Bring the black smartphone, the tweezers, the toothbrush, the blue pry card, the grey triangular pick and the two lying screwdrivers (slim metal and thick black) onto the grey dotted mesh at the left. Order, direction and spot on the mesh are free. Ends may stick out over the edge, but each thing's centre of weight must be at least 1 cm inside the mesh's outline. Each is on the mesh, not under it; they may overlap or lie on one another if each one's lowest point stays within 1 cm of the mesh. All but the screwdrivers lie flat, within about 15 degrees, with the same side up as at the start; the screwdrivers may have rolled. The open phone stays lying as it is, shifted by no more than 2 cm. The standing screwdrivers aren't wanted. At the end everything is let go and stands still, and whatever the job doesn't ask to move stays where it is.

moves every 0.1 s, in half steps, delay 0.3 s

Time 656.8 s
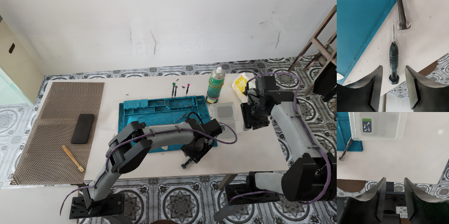C555 R579686360498594533600499509032 L521719340512599511566500425040

L505516506500496500500
L505518506
L505516504
L505510506
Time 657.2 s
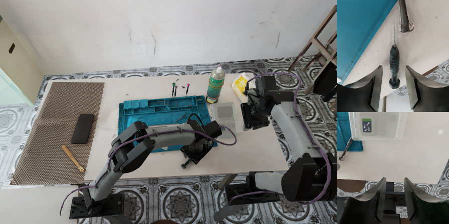C555 R579686360498594533600499509032 L521721339511599510566501425040

L505508506
L507508505
L507508505
L505508506
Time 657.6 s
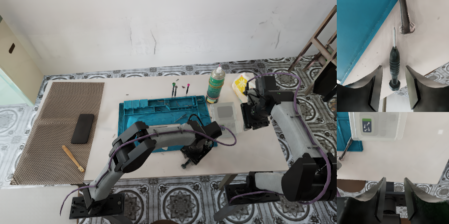C555 R579686360498594533600499509032 L521722339511599510566501425040

L505508506
L505508504
L505508502
L501508502
L501508502
L501508502
L501508502
L500504500500498500460
